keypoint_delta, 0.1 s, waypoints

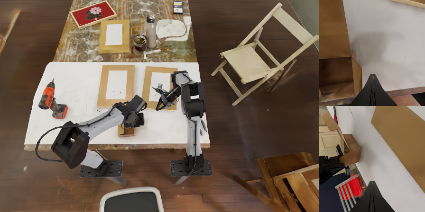R 6 934 480, -70 58 -42, 49 82 31, 0. L -101 924 382, 17 97 19, 98 -18 5, 0. Camera 1002, 1 88 47, 100 -2 0

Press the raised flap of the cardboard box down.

R500500500500500502500500502 L500503500506500494506501494
